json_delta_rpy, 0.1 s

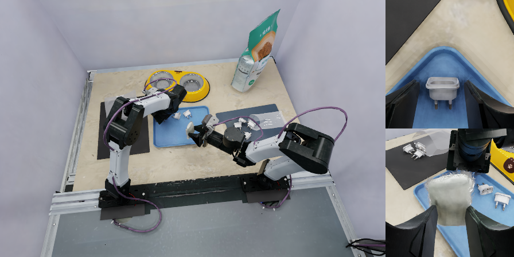R 213 -10 144, 59 80 -2, 80 -59 1, 34. L 387 137 24, 47 49 -73, 71 -70 -2, 55. Camera -190 12 889, 49 -3 -87, -10 -99 -2

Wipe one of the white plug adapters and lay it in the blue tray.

{"right": {"grip": 0.00}, "left": {"position": {"x": -1.1, "y": 2.9, "z": 13.5}, "rotation": {"roll": -1.6, "pitch": -0.7, "yaw": 1.1}, "grip": 0.65}}
